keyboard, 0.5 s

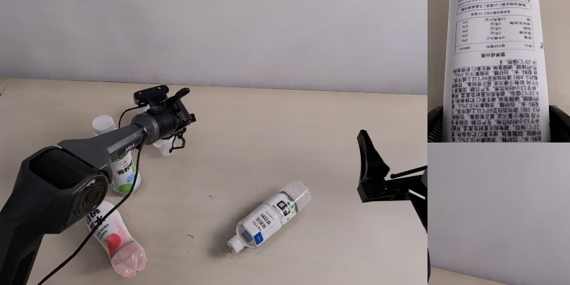R 253 324 269, -12 -8 99, 98 -15 10, 98. L -143 640 546, -28 81 51, 91 6 41, 62. Camera 677, 0 79 62, 100 0 0

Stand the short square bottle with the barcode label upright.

L> d57 r56 s17 q4 l24 x40
